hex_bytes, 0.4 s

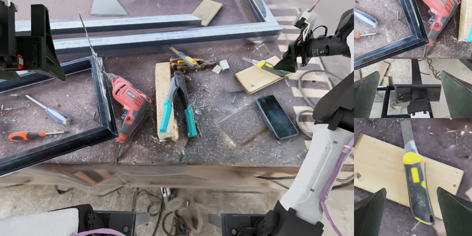R 380 483 485, -61 60 51, 65 1 76, 71. L -270 254 228, 2 89 46, 100 -2 0, 87. Camera 570, -1 89 46, 100 1 0

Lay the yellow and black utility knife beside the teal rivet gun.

7DA82C83280F8257E1325800800800800800800000
